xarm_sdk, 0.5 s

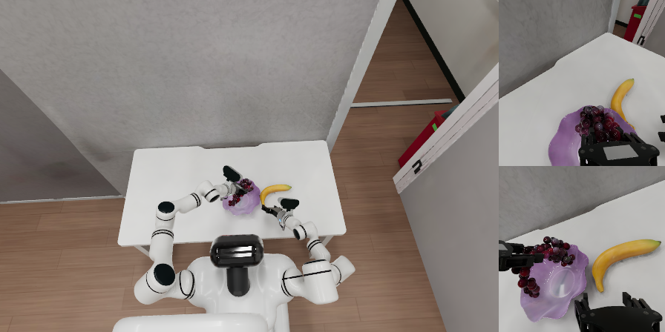R 422 -140 84, 61 36 -70, 8 -91 -40, 63. L 508 -1 151, 45 -39 -81, -65 -76 0, 41. Camera -126 -43 1468, 50 0 -87, -2 -100 -1
right.set_servo_cartesian([422.2, -140.2, 84.1, -150.0, -35.9, -13.9])
right.set_gripper_position(850)
left.set_servo_cartesian([507.9, -1.0, 151.0, 179.7, -36.3, -40.1])
left.set_gripper_position(553)

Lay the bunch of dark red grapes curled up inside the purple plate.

right.set_servo_cartesian([422.3, -140.1, 84.2, -150.0, -35.9, -13.9])
left.set_servo_cartesian([497.4, -8.7, 108.3, 191.7, -38.0, -50.9])
left.set_gripper_position(4)
